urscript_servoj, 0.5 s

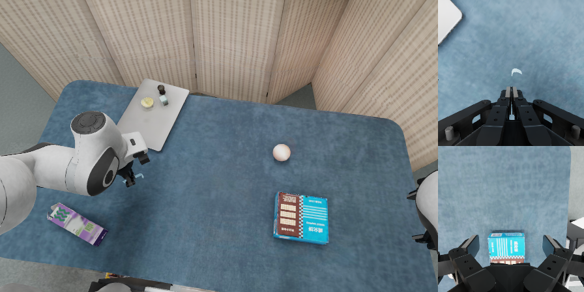R joints -10 -29 -20 -144 -11 116 23, 337 -461 300, 0 0 -100, -100 1 0, 85. L joints -12 -7 18 -159 8 151 6, 379 287 100, -3 3 -100, -79 -61 0, 2. Camera 153 -42 897, 43 7 -90, 17 -99 0
servoj([-0.1828, -0.5024, -0.3472, -2.5133, -0.1864, 2.0315, 0.3950]) # right
rq_move(0) # right
servoj([-0.2053, -0.1142, 0.3101, -2.7671, 0.1320, 2.6308, 0.1133]) # left
rq_move(250) # left

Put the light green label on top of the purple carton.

servoj([0.0786, -0.4065, 0.6266, -2.9767, 0.4629, 2.5966, 0.9027]) # left
rq_move(255) # left
